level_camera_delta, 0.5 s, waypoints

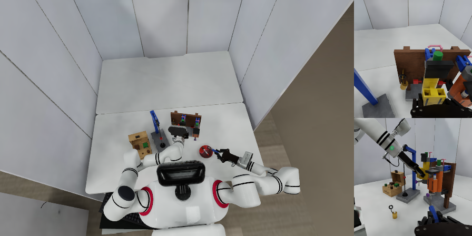R 224 1159 415, -83 26 50, 52 0 85, 12. L 10 1122 535, 10 69 71, 99 0 -14, 42. Camera 1326, -2 87 50, 100 2 0

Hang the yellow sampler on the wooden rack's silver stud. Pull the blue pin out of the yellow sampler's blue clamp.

R500500500500500500488 L500500505501500500488
